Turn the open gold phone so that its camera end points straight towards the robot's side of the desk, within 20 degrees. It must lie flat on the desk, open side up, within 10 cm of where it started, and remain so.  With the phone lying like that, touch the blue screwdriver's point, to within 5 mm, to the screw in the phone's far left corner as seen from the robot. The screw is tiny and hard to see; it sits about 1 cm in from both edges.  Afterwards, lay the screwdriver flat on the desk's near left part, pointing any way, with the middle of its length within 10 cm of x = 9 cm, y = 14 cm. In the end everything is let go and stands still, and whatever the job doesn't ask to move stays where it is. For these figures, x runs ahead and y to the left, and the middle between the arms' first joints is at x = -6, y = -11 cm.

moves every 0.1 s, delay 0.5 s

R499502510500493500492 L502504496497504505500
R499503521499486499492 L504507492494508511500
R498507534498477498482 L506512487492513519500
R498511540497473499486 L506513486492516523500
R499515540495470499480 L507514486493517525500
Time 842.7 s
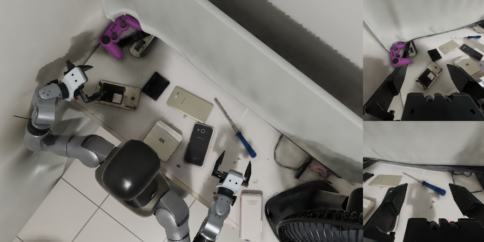C584 R538818257533529590593505465081e504806178 L433797314572557540550497414082e387792270

R500517537493470499486 L508515487495518525500e509464513
R505520526488472497484 L507520491497518526500e512469516
R509522517485473495490 L509523492497520525500
R514524500480477493492 L510530499500521524500
R518524489477480490500 L507538507502520524500
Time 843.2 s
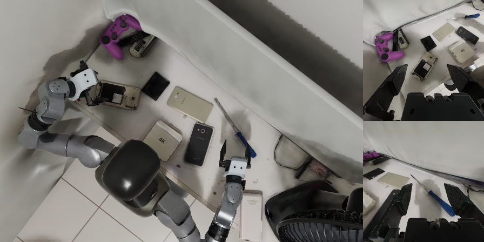C584 R537818273502528596600501498057e516806187 L435802308558580517533496406082e388783273

R522523478474484487500 L505550513504520524500
R525520473475486484500 L505558518505520524500
R522519475479490486500 L503550517505515518500
R518518480484493488500 L502538516506510512500
R511513489492496493500 L500522512505504505500
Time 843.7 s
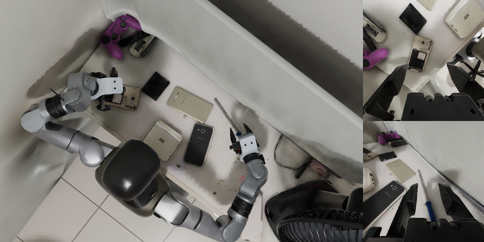C584 R540826279467549581592497539039e530802203 L439816305522598497503496400082e397773284

R507508496497499496500 L500513508504502501500
R505500501 L500504506503500499500
R503497502 L502500503
R503495502 L502498502
R503495503 L502498502
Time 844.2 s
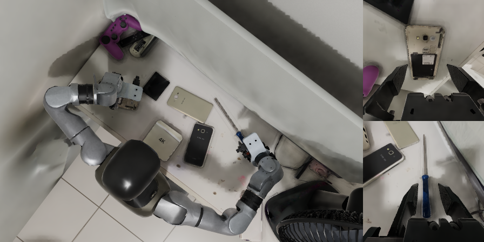C584 R547836270467576556583496555039e534797208 L441837309494600498480497402082e408775296

R503494503 L501498502
R503494503 L501498502
R503495502 L501498502
R503495502 L501498502
R503496501 L501498501
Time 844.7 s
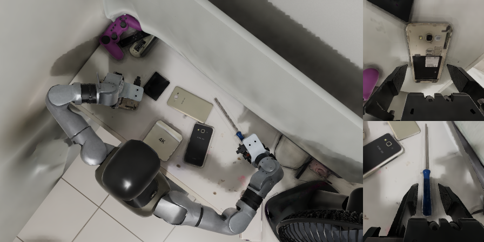C584 R548837269467576555583496556039e534797208 L440838310494600500480499402082e409776297

R502498501
hold
hold
hold
R494508505500499500500 L500502499
R488517509 L500505498
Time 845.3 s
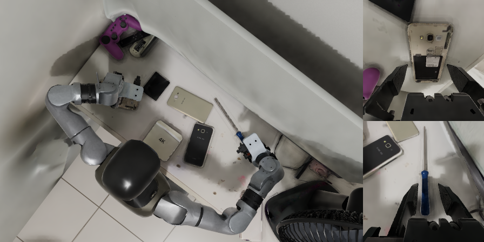C584 R548836270468576556583494555039e534797209 L440838311495600501480500402082e409775297

R489520508 L500507497500501500500
R492518503 L500508496
R496513501 L501510497
R498512500 L500511497
R498510499 L500510498
R498508499 L499508499
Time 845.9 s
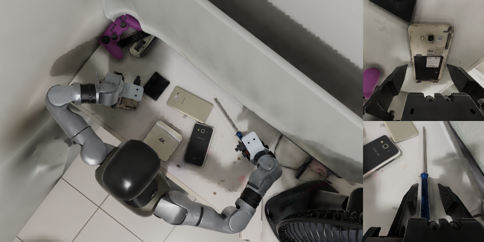C584 R546840272468576557583494555039e534799210 L440839310495600502480501402082e409776297

R497505499 L500505499
R497505499 L499504498
R497505499499499501462 L499503498
R497505499499499501462 L499503498
R497505499499499501477 L499503498499501501484
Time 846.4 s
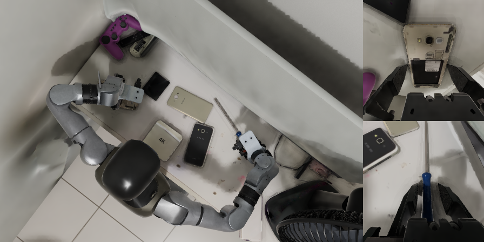C584 R546843273468576557583493555039e533801210 L441842310496600502479501402082e409777297

R497504499499499501484 L499503498499501501484
R498504499499499501484 L499503498499501501489
R498504499499500501484 L499503498499501501489
R498494499 L499499498499501501489
R498485499 L499494498
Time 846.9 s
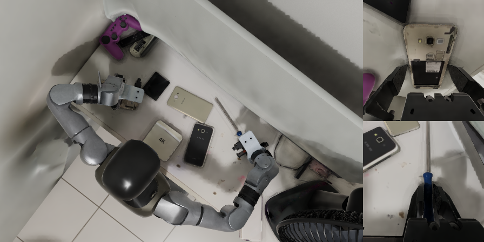C584 R546843273468576557583493556017e533801210 L441842310496600501480500402078e410777298

R498482499 L499492499
R499480501 L499493501
R500482503503499499490 L498494502
R501484503503499499490 L499495502
R501485503 L499495503
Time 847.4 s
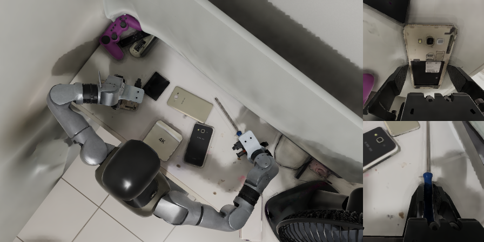C584 R546843272468577555583495556017e533801210 L441842309496600500479499402078e410777298

R502485503 L500496502
R501485503 L500495502
R501486503 L500495502
R501488503 L500496503
R501490503 L500498503
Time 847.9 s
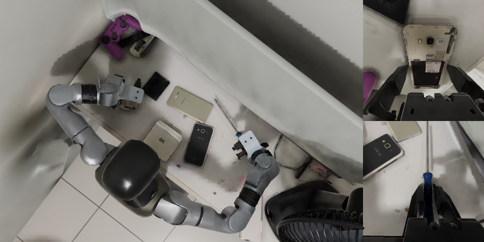C584 R545838272467577555583495556017e534798209 L441840309495600499479498402078e409776297

R501491503 L500499503
R502492502 L500499502
R502492502 L500499502
R502492502 L500499502
R501494502
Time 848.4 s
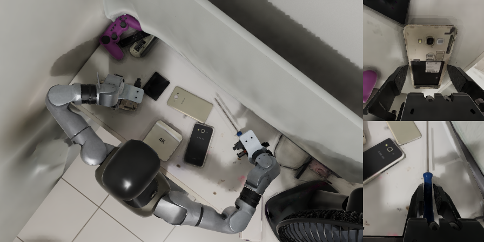C584 R545836272467577555583495556017e534797209 L441839309495600499479498402078e409776297

R500496502
R500498501
hold
hold
hold
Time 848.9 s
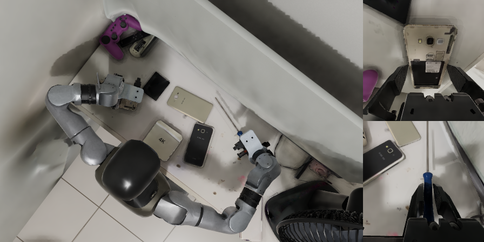C584 R545835272467576556583494556017e534797209 L441839309495600500479499402078e409776297

L500500501500507500490
L500499501500514500490
L500500502500524500490
L500500502500529501490
L500499503500533501490
L500498503500534501490
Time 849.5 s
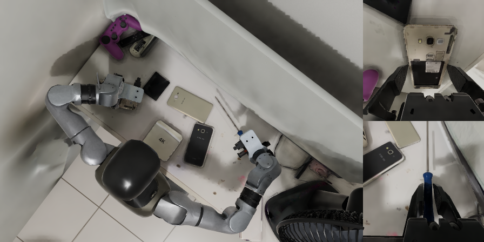C584 R545834272467576556582494556017e534797209 L441838310495600501477499403078e408775297

L499498504500534501490
L499498503499535501490
L500499502499535501490
L500499502499534501490
L499501502499534501490
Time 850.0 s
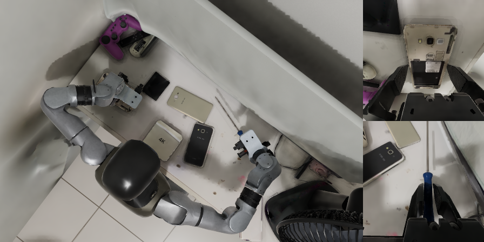C584 R545834272467576556582494556017e534797209 L441837311497600503440500420078e405775294

L499502502499533501490
L499503502499533501490
L499504502498534501490
L500506502498534500490
L499506501498534500490
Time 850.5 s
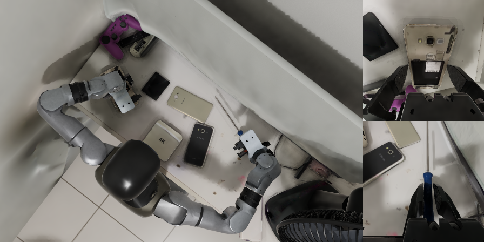C584 R545834272467576556582494556017e534797209 L442836314498600505406500465078e404774293

L499507501498533501490
L498507501499533501490
L499506501499531501490
L499505502499530500490
L500506501499522500490
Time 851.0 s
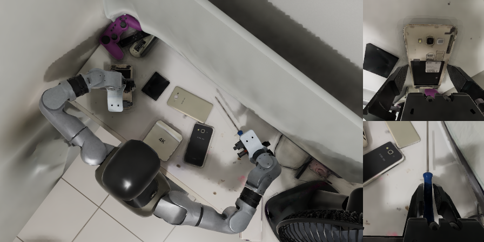C584 R545834272467576556582494556017e534797209 L443837316501600505401500510078e406775295

L498508501499514501490
R489495509498496497490 L500508499499506500490
R478489519497492494490 L500509498498503500490
R463484530495486490490 L501507498
R454484536493483488490 L501505498
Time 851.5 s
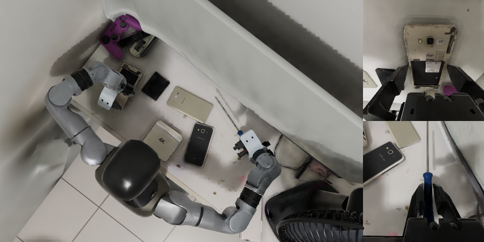C584 R545834272467576556582494556017e534797210 L443840316502600504416500554078e409776297

R449483539493482486490 L500504498
R451485537493483485490 L500503497
R452487536494484484490 L499503497499499500514
R453487537495485482490 L499503496498499500505
R452487537496485480490 L500503496
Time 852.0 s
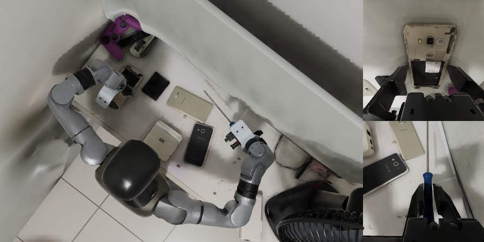C584 R534826284467580550571487569017e535794219 L443842317502600504419500559078e410776298

R453488536497487478490 L500503497
R453491535499488476490 L500496496
R452491535501489474490e444467543 L500489496
R452492535503491472490e434470535 L489476503503498497500
R452493534505492471490 L479468511508495493500
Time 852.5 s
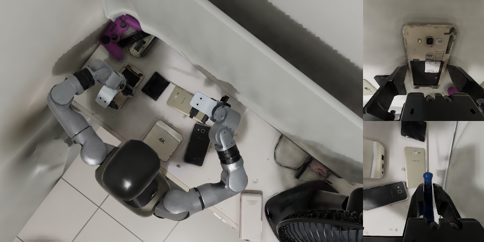C584 R507816303476590535539476589017e526784246 L443842317503600504419500558081e410776297

R463499529506495476490 L473470514511494491500
R478500526507497481490 L474478514511496492500
R497503518506501489490 L480485511509497494500
R505505510504502494490 L486490509507499496500
R510503506503503496490 L494495504503500498500
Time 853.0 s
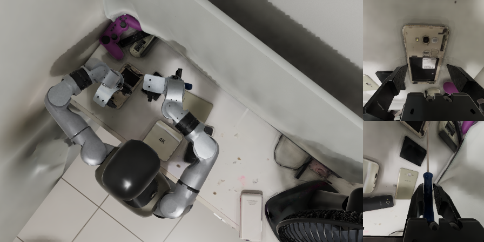C584 R481811317500594535509466594017e507774263 L438835320506599509416500554081e406775295

R507501504502502496490 L498498501
R505499503502501496490
R505499503502501497490
R505499503502501497490
R505499503502501497490
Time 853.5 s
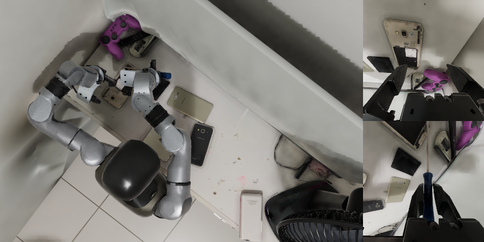C584 R474813322511591539500461592017e490773266 L429828325513596523413500550081e397772286

R505499503502501497490
R503499502
R502499501
hold
hold
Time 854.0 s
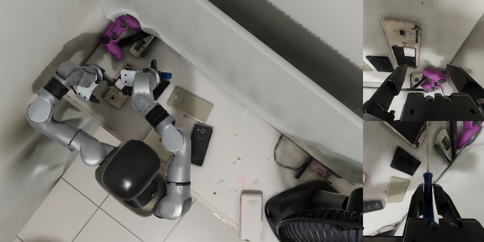C584 R475813323513591540499460592017e490774266 L429828325513596523414500550081e397772286

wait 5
R500501499
R500501498
R500502498
R501503499
R501504499
R501504500
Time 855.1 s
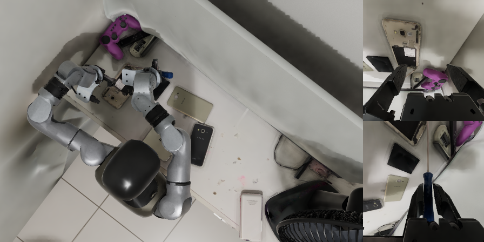C584 R476813323515590541499459591017e490774266 L429828324513596523414500550081e397772286

R501504500
R501504500
R501503500
R501503499
R500502499
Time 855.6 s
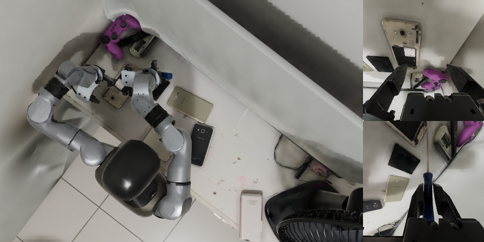C584 R475814323515590541498459591017e490774266 L429828324513596523414500550081e397772286

R500502499
R500502499
R500502500
R500502499
hold
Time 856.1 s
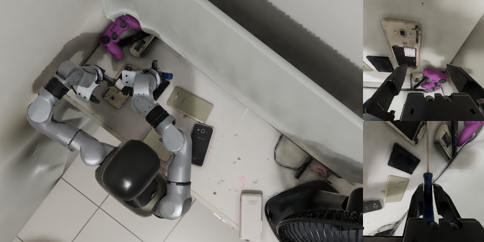C584 R476814323515590541499458591017e491774267 L429828324513596523414500550081e397772286

hold
hold
hold
R495493496498500504490
R490486492496500507490
R475500481493499517490
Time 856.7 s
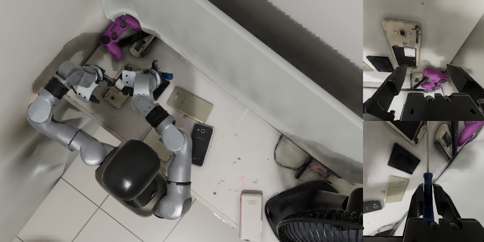C584 R476815323515590541499459591017e491774266 L429828324513596523414500550081e397772286

R464517472490499525490
R457528465489500530490
R455527465490501531490
R458525464491503531490
R461523463492505531490
R465520462493506530490
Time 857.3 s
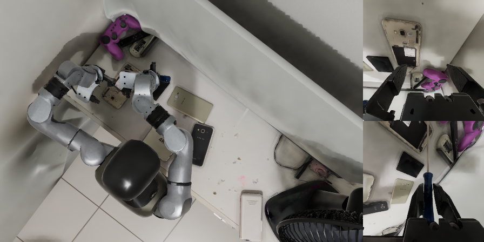C584 R470817317499595533506468594017e493777266 L429828324513596523414500550081e397772286

R469517463494506528490
R474513470497505522490
R479511478499504517490
R487510489501502510490
R491510495502499506490
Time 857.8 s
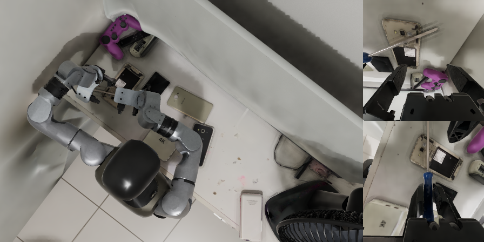C584 R453833300457588518524492597017e500795264 L429828324513596523414500550081e397772286

R494509499503498502490
R494509499502498502490
R495506499
R496505498e503500499
R498505497e503499500
